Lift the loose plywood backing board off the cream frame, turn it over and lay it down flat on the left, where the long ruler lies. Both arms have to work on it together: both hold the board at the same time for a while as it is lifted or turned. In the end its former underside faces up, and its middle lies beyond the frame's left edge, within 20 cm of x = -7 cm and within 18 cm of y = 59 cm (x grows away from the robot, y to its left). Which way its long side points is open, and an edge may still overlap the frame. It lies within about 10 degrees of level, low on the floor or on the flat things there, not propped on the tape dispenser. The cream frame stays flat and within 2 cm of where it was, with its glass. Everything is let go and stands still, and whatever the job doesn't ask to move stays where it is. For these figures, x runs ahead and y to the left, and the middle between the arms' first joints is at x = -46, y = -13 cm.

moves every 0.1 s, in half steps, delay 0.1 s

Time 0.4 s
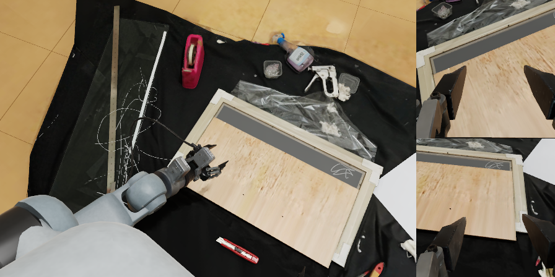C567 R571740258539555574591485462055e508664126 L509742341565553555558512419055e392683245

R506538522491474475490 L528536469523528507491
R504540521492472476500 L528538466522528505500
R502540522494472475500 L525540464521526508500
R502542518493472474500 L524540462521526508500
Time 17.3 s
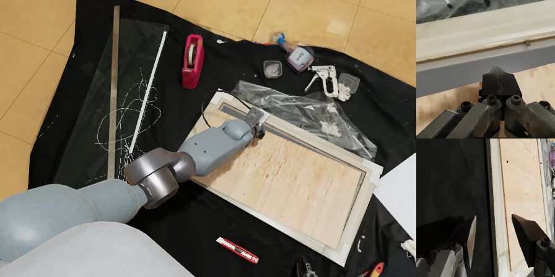C567 R572784267503552586530418549039e548678145 L549795390540578547576501435000e467684302

L515510467e495500503
L503510479
L503510479
L505510478497504502500
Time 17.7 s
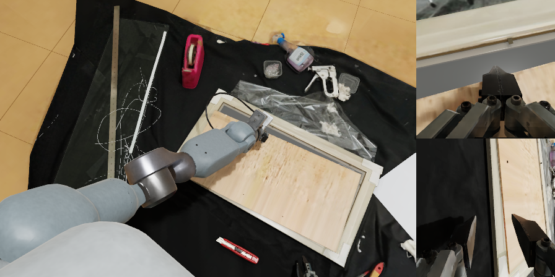C567 R572784267503552586530418549039e548678145 L552795387541579546574500433000e466684302

L509510473497504502500
L511510472497504502500
L509510476
L505510481
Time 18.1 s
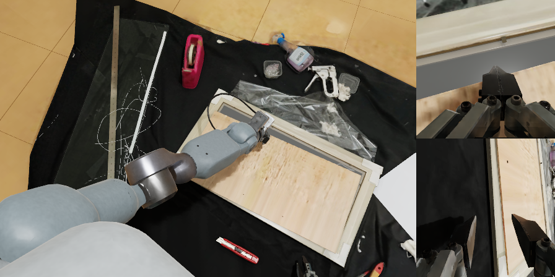C567 R572784267503552586530418549039e548678145 L553795385541579545574501432000e467684302

L503510482
L503510482
L503510482
L503510482
L503510482
L503510482
L510516470494504501500
L519520458492506503500
L528520447495510503500
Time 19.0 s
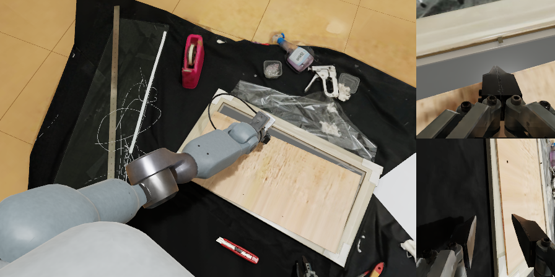C567 R572784267503552586530418549039e548678145 L554795385541579545573501432000e467684302

L500500500500500500500
L500500500500500500500
L493504504
L502502496
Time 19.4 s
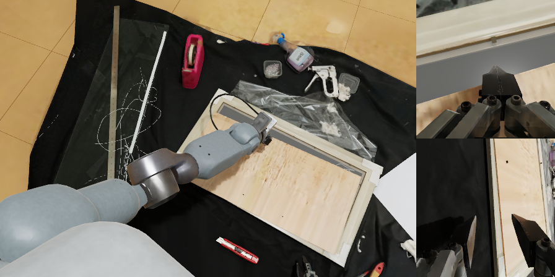C567 R572784267503552586530418549039e548678145 L555795384541580544572501431000e468683302

L501502494
L501502494
L508502486497502499500
L515502479
L523504469497506499500
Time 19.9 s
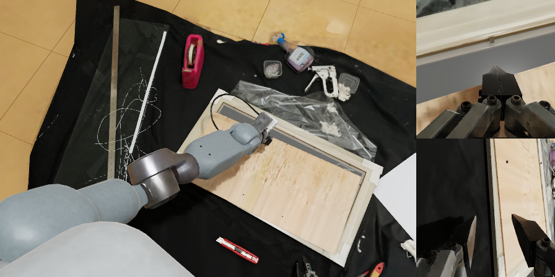C567 R572784267503552586530418549039e548678145 L555795383541580544572501431000e468683302

L531504462497508499500
L533504458498508501500
L535504455498508501500
L534504453497510499500
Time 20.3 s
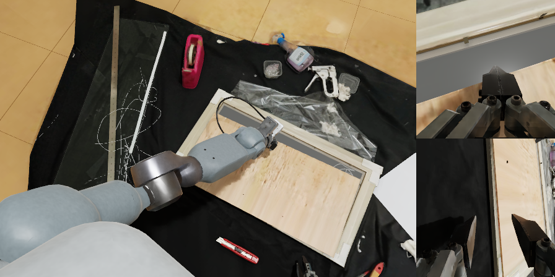C567 R572784267503552586530418549039e548678145 L561795378543580542569501428000e470683300

L532504457499510498500e503500498
L529504456500508500500
L528504457501510502500
L523504458497508499500
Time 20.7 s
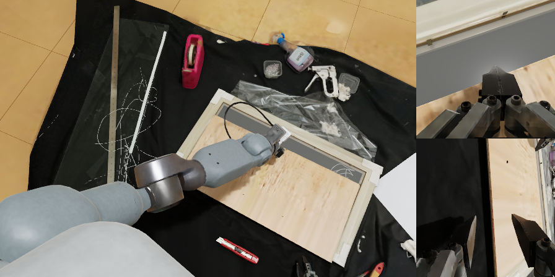C567 R572784267503552586530418549039e548678145 L567795371545580540565501424000e471684299

L519504458497506499500
L509504466
L506504468498504501500
L503504475e485502507
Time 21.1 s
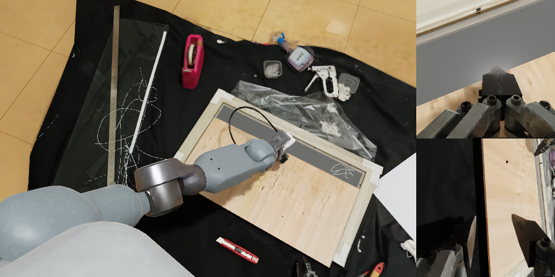C567 R572784267503552586530418549039e548678145 L570795365546580538563501422000e470685297

L499504484e486500511
L499500494
L500498496
L500486500
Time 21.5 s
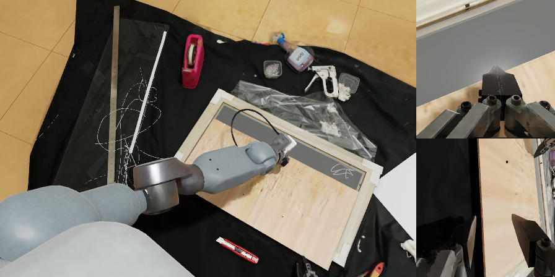C567 R572784267503552586530418549039e548678145 L570795363546581537562500421000e468685298

L502474503
L503448501
L505424497e439508519
L503410482501504494540e425510520
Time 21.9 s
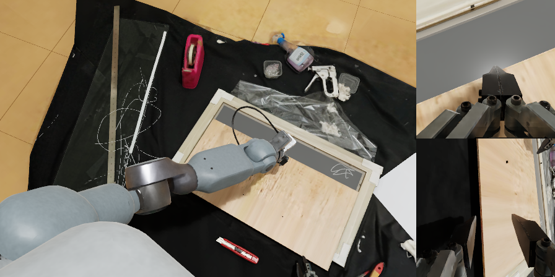C567 R572784267503552586530418549039e548678145 L567788362544582536563500422000e460687299

L498406466504508495540
L493426450501506494531
L489440448500504493511
L494464471e462498511
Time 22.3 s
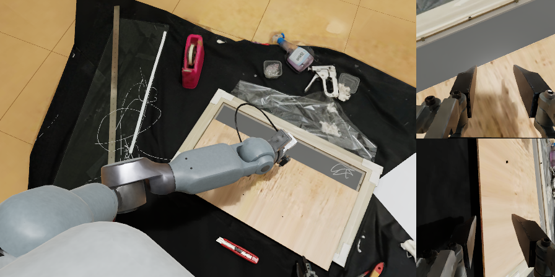C567 R572784267503552586530418549039e548678145 L564775355546581536560501420039e449689300

L505482492e487490520
L509488506
L509490504
L507492503
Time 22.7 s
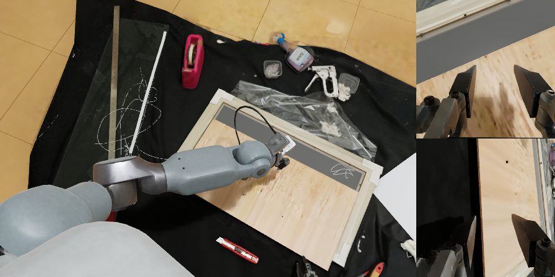C567 R572784267503552586530418549039e548678145 L563773353547581535560500420040e444689301

L507492503
L506492501
L503496501
hold
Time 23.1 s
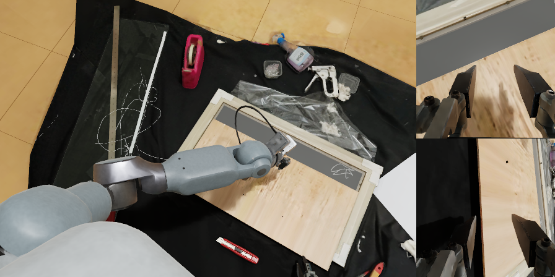C567 R572784267503552586530418549039e548678145 L564773353548580535559500420040e444689301

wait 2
L498500504501500502500e501500502
L492502510506502501500e496502498
L483508515511502503500e489504493
L472514520515502502500e481506488
L464516522520502502500e473508484
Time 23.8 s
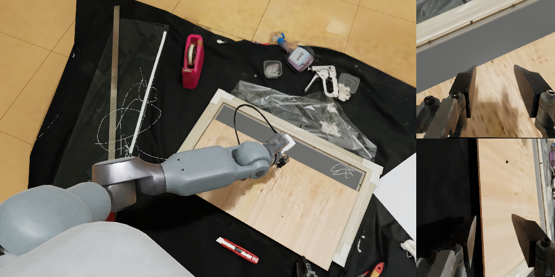C567 R572784267503552586530418549039e548678145 L562772356548578540558505419040e443690300

L460516522524504501500e467510481
L456512520527508502500e464510475
L456510516530510503500e458510474
L457508510533512503500e457510472
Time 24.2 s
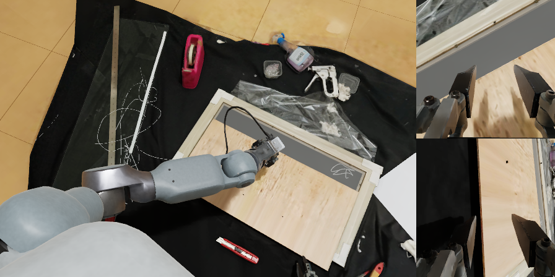C567 R572784267503552586530418549039e548678145 L554774362550567554554525420040e435692296

L458504497534518502500e453508470
L460502485534522502500e448508466
L461504475534524505500e448506466
L469502458533528503500e448502466
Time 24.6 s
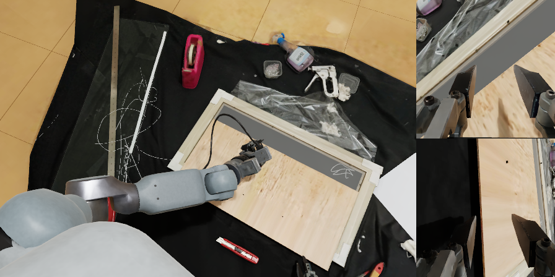C567 R572784267503552586530418549039e548678145 L547773362557554562542546422040e427693290

L471502442533532503500e446500465
L473506425529536505500e446498465
L476508411526538505500e447496464
L475510403525540506500e448494466
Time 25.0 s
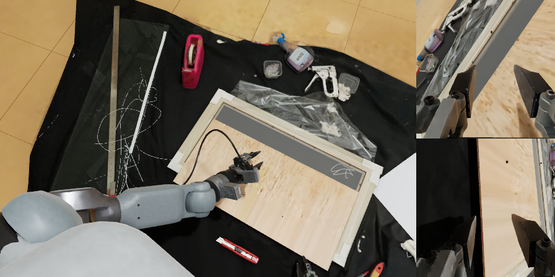C567 R572784267503552586530418549039e548678145 L543772349572540557521565427040e417693284

L473518392521540508500e449492468
L472520386519540507500e453490470
L470522382516540507500e457488472
L465524386513538506500e459488476
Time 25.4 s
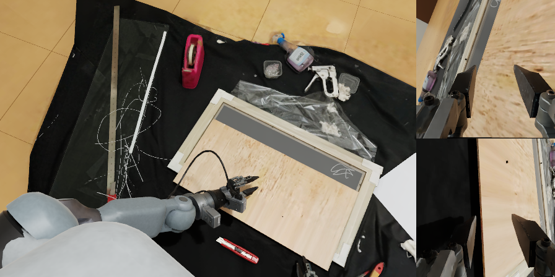C567 R572784267503552586530418549039e548678145 L539774326585535539496578437040e407691277

L463526391510536508500e465488477
L464524400507532507500e469488479
L466520415506526506500e473490484
L470518429506522506500e480492487
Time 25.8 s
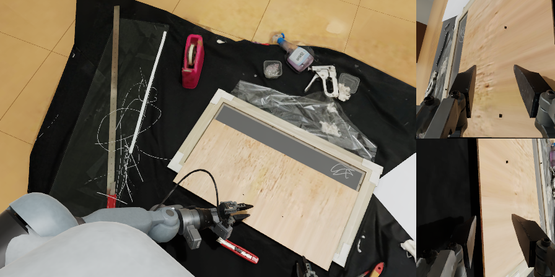C567 R572784267503552586530418549039e548678145 L533779304591537518477581447040e400689273

L476514446503516505500e485494491
L485508472501508502500e490496495
L494502490e496498498
L496502498
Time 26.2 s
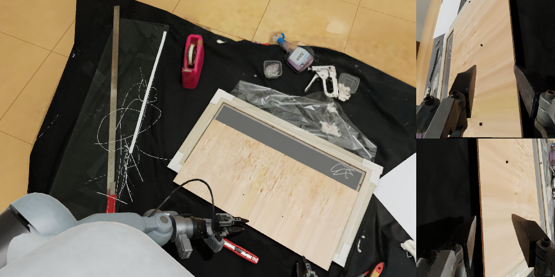C567 R572784267503552586530418549039e548678145 L529781295592539510471582451040e398688272

L496502498
L497502499
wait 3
R504516507501502497500 L500520504
R507532512 L504540510
R511536517 L511548514
R517532520 L513546518
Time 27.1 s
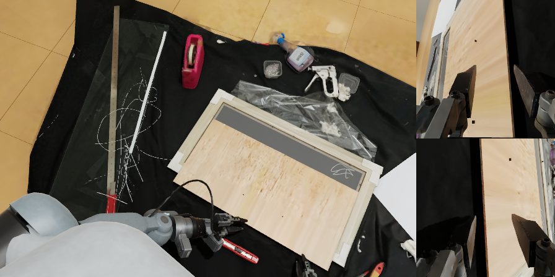C567 R572788269504551586530417548039e548681149 L529786296592539510471582451040e401689272

R520518525 L516532526
R517512524 L518520529
R515506521 L520508525
R512504519 L518504522
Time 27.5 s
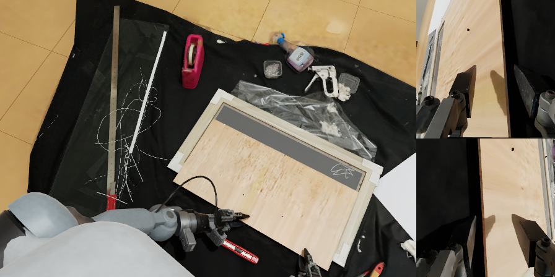C567 R576791274505551586530417548039e549684155 L532792301591539510470582451040e408692274

R508502514 L515502517
R505502511 L511500514
R501490506 L508488509
R500476504 L507474507
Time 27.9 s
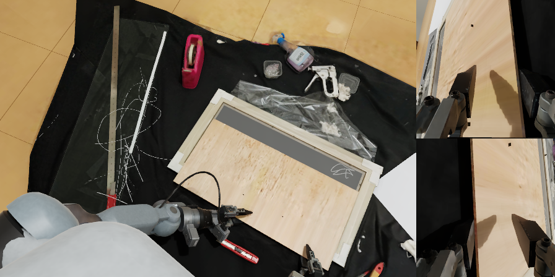C567 R578791277505551586530417548039e549685156 L534792304591539510470582451040e409693276

R505446509500500500491 L509444511500500500491
R512426512502500499491 L512422512499500498491
R515406524503500498483 L522402520501498494484
R515400528502500499488 L526396524502500496488
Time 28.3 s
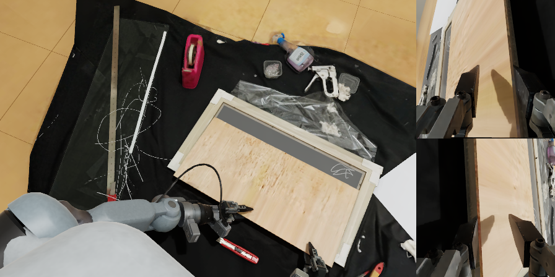C567 R579781279504552585530418549030e551681152 L534782306591541510469581451031e403690277

R518398536502500499486 L530396529500500496486
R521402541503500498492 L532396537500500496492
R520420540503498498491 L528416534501500497491
R519438535502498499494 L526432531501500497494
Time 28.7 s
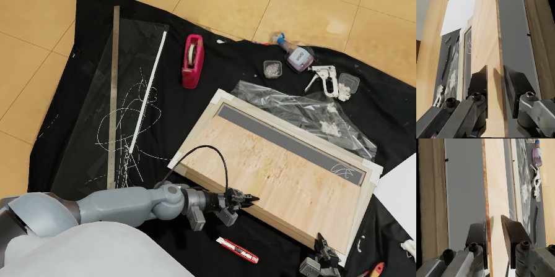C567 R582763285505552585530418548015e555677147 L538764312591541510469581451016e397686280

R516462523502500499486 L522456524
R512478512502500499489 L516472518
R507492503 L509488511
R506494501 L507492512
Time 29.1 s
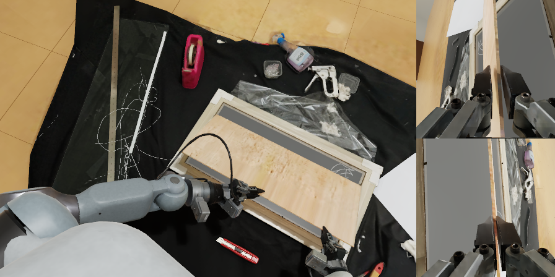C567 R584756289504551586530417548004e557676148 L541757316591540510469582451011e397685282

R507492503 L509492515
R506494501 L507496512
R504496500 L504500507
R503500498 L504500502499498498490
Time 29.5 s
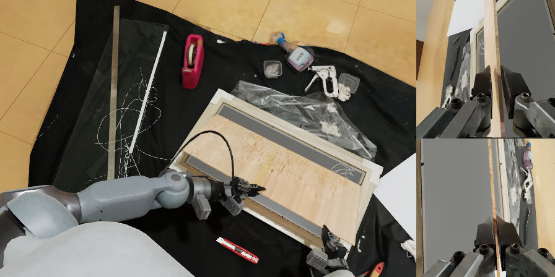C567 R584755290504551586530417548004e557676148 L542757317591540510469582451011e397685283

R503500498 L504500500499500498490
R503500498 L504498500
R503502498 L503500498
R502502496 L503500498
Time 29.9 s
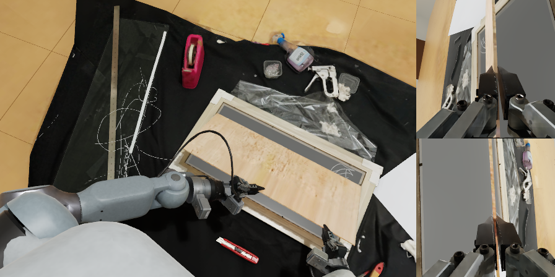C567 R585755290504551586530417547004e557676148 L542757318591539510470582451004e397685283

R502502496 L502500496
R503502498 L502500496
R502502496 L503500498
R502502496 L502500496
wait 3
R501492502 L500492500
R502484503 L502482503
R502460511 L504460510
R504442518499498498498 L504442514502498499498
R510422543497490495498 L501430525499488494498
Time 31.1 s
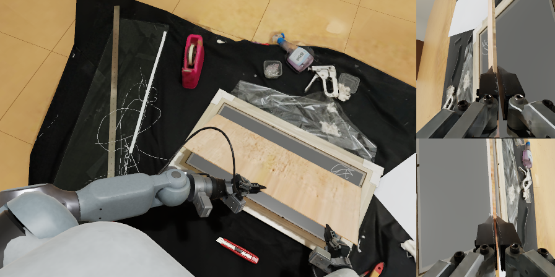C567 R585751290504553585530418549003e559675148 L543753318591540509469581450004e396684283

R516408563497482492498 L499426533495480491498
R517398577498478489498 L501422539495478489498
R512402577496478490498 L498422539495478489498
R509402579496478490498 L496426540495478489498
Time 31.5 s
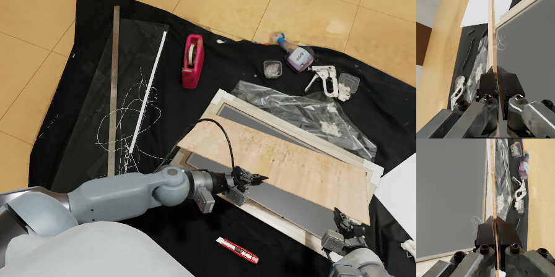C567 R588735301497557582520420557003e568673154 L543740323591537519480580443004e393683281

R506404578497478488498 L495426541494478487498
R501404582497478488498 L493428542494478487498
R499408583496478490498 L490430541495478489498
R495418576497480492498 L491438539496480490498
